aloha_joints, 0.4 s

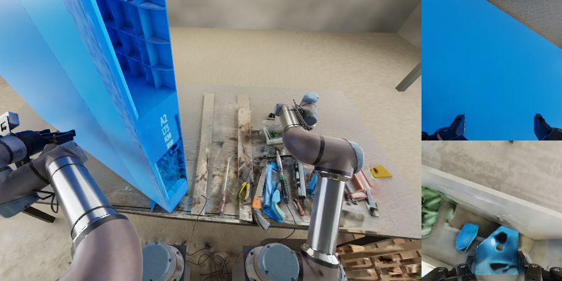R joints -104 -148 -53 -68 90 -228, 769 -537 39, 0 -1 -100, 56 -83 1, 56. L joints 138 -99 113 -148 -128 34, 382 579 465, 83 -1 -56, 2 100 0, 87. Camera -63 33 990, 62 -1 -78, 1 -100 2
[2.411, -1.719, 1.971, -2.587, -2.237, 0.587, 1.00, -1.818, -2.588, -0.928, -1.187, 1.573, -3.976, 0.63]

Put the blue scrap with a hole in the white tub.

[2.411, -1.719, 1.971, -2.587, -2.237, 0.587, 1.00, -1.818, -2.602, -0.942, -1.159, 1.573, -3.976, 0.18]
